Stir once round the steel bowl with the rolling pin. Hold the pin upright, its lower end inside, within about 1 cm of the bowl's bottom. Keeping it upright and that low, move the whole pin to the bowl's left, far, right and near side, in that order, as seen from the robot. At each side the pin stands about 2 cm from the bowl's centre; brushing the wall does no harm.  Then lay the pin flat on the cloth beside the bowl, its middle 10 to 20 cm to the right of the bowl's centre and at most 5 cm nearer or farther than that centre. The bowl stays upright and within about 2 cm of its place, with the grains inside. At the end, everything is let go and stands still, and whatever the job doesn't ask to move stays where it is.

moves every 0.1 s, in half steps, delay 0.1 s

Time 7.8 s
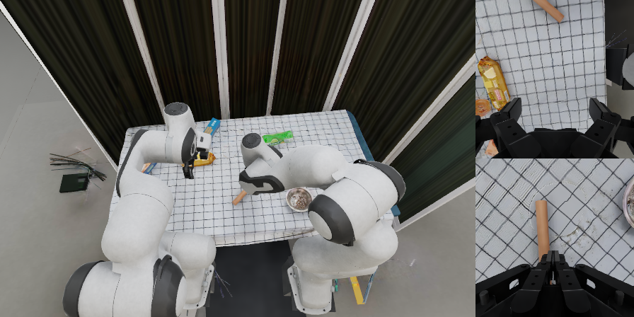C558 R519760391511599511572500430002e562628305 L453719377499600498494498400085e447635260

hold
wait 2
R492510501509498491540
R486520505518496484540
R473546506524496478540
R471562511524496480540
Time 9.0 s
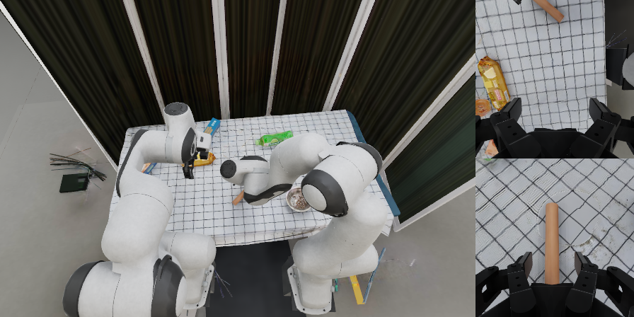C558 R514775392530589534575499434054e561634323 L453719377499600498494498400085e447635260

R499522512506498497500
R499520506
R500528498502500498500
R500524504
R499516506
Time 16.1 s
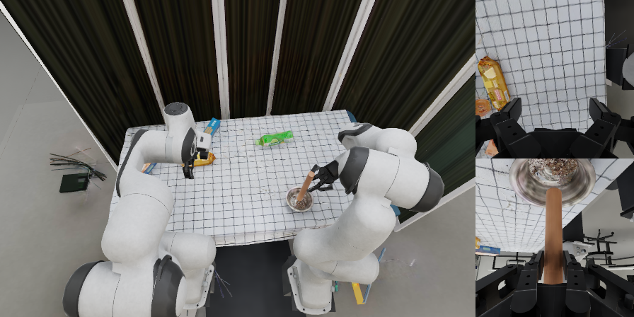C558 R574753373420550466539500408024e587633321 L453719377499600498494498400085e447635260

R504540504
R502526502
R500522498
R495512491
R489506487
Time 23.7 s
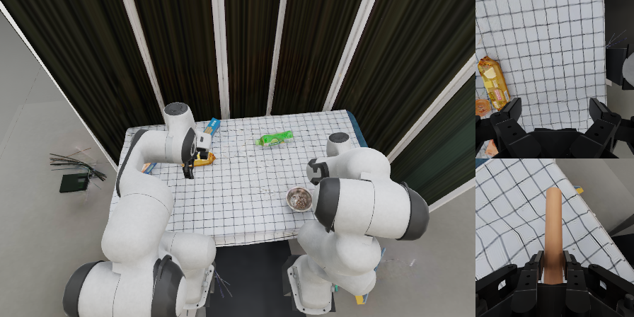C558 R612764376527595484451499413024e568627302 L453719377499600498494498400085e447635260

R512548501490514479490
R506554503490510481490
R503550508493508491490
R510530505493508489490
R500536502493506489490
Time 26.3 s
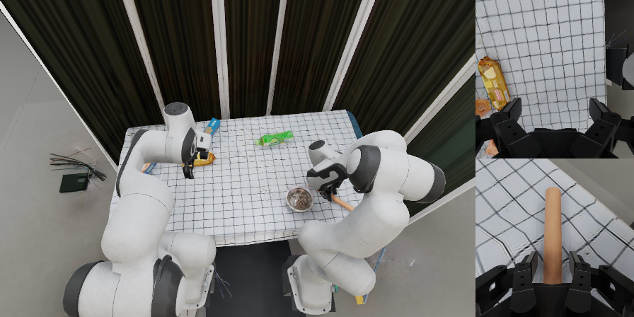C558 R614786377540586469440500420045e594636325 L453719377499600498494498400085e447635260

R498496500
R500474498
R500452500
R500418498
R498400496
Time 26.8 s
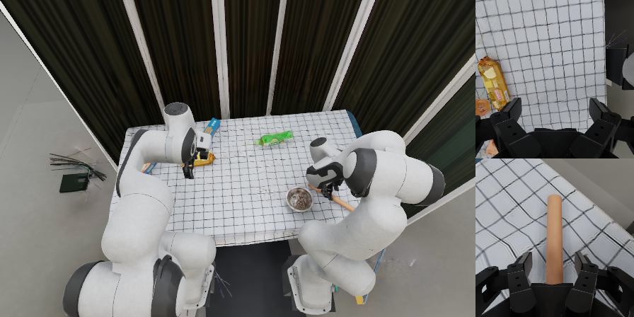C558 R614779377540586470440500420054e589634321 L453719377499600498494498400085e447635260

R498408496
R498426498
R496470498
R498492498
R500504498
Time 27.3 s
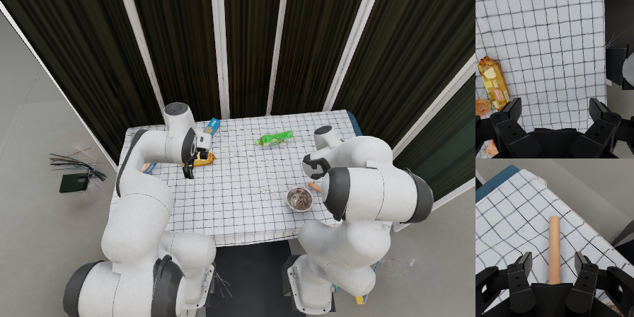C558 R613762377541586470440500420054e573628308 L453719377499600498494498400085e447635260

hold
hold
hold
hold
hold
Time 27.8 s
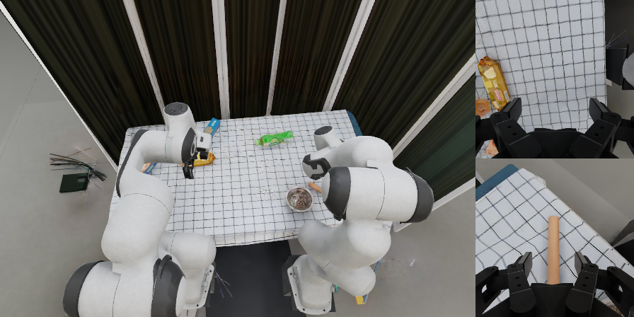C558 R613762377540586470440500420054e573628308 L453719377499600498494498400085e447635260

hold
hold
hold
hold
hold
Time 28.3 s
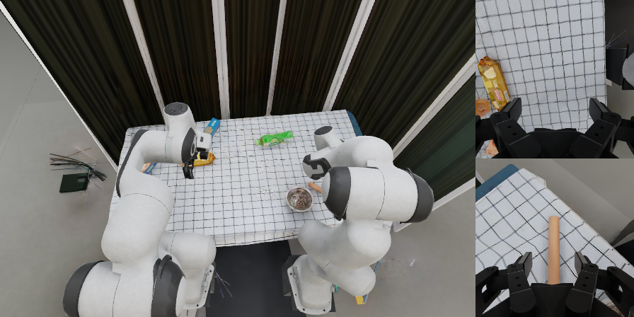C558 R614762377540586470440500420054e573628308 L453719377499600498494498400085e447635260

hold
hold
hold
hold
hold
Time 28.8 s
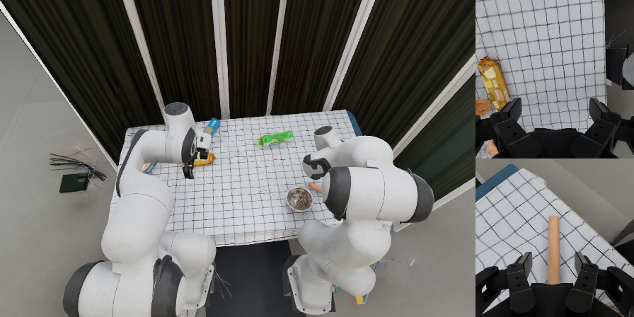C558 R614762377540586470440500420054e573628308 L453719377499600498494498400085e447635260

done
